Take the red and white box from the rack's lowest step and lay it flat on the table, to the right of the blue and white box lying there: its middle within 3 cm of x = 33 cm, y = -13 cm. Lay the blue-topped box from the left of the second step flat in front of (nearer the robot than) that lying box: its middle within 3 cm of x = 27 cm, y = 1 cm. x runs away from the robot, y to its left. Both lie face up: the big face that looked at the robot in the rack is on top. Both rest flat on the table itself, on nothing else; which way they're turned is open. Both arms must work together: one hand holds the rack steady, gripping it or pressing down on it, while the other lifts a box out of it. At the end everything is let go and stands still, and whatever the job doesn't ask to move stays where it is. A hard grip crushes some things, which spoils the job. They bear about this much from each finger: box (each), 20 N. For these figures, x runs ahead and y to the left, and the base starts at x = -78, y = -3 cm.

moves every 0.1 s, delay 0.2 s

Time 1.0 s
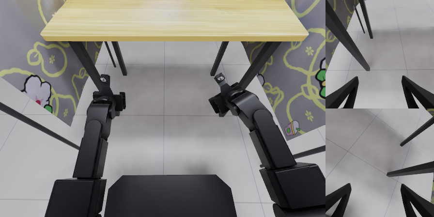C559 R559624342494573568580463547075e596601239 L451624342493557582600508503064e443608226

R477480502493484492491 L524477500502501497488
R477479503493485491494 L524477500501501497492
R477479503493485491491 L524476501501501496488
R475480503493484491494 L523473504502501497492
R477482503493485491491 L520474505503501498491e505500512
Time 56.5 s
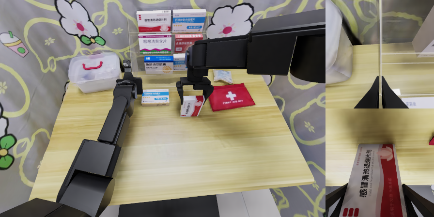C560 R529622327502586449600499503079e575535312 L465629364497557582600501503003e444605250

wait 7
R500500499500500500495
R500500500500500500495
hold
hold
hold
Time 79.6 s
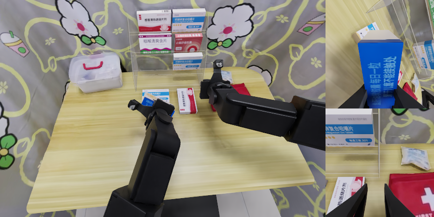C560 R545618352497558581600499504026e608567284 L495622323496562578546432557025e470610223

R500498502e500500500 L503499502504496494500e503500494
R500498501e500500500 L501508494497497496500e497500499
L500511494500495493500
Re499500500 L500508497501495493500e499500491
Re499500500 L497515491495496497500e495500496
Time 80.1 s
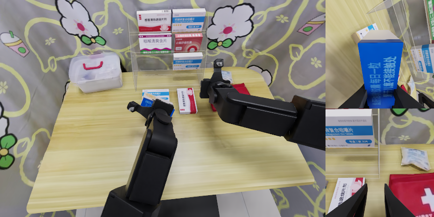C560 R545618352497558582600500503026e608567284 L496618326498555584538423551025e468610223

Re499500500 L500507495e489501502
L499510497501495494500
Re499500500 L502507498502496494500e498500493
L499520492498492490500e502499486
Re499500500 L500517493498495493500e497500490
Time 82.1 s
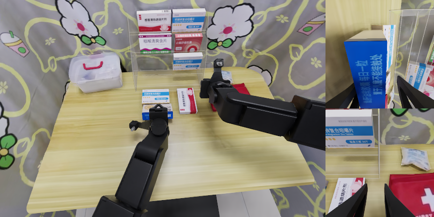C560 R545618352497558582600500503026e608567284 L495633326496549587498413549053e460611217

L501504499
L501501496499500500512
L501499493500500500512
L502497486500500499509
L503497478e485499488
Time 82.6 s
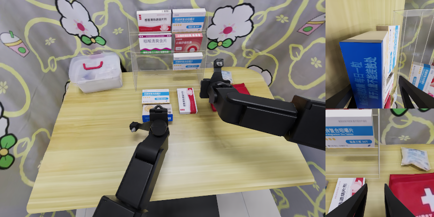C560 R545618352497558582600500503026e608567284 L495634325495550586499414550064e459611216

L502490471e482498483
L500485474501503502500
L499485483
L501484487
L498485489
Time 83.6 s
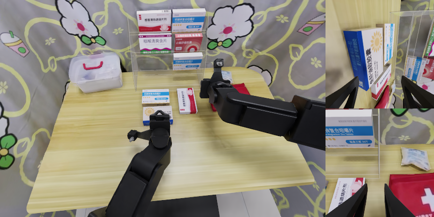C560 R545618352497558582600500503026e608567284 L496626314495551586499414551067e453610212

L501491492
L501491491e492499498
L501494492e491499499
L499496495
L499497497
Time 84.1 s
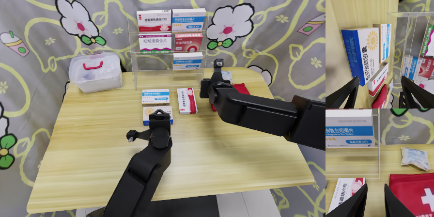C560 R545618352497558582600500503027e608567284 L496623312495551586499414551067e452610212

L500497497
L500496497
L500497497
L499498498
L500500498
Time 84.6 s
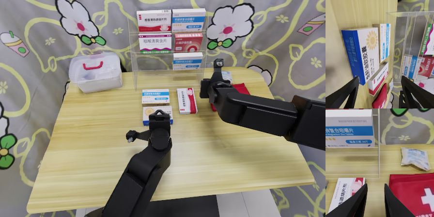C560 R545618352497558582600500503027e608567284 L496622312496550586499414550067e451610212

L500500498
L500501498
L500501498
L500501498
hold
hold
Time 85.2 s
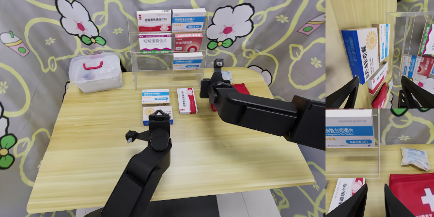C560 R545618352497558582600500503027e608567284 L496622311496550586499414550067e451610211

hold
hold
hold
hold
hold
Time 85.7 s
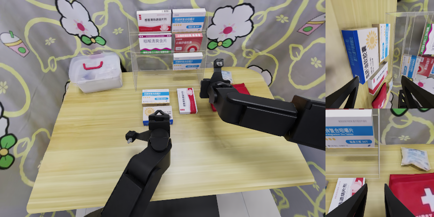C560 R545618352497558582600500503027e608567284 L496622311496550586499414550067e451610211

hold
hold
hold
hold
hold
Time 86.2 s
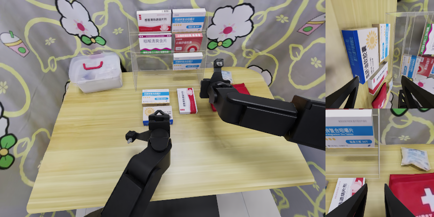C560 R545618352497558582600500503027e608567284 L496622311496550586499414550067e451610211

hold
hold
hold
hold
hold
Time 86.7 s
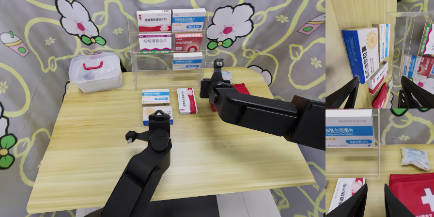C560 R545618352497558582600500503027e608567284 L496622311496550586499414550067e451610211

done
